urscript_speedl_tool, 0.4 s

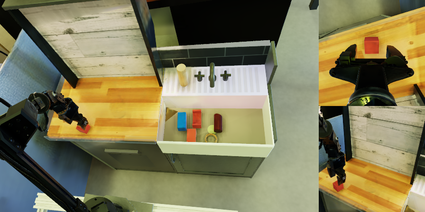R -395 644 317, -1 100 1, -93 -1 38, 55. Camera 700, -17 87 47, 98 19 0

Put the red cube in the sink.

speedl(in_tool([0.003, -0.003, 0.068, 0.02, 0.02, 0.00]), a=5)
rq_move(0)
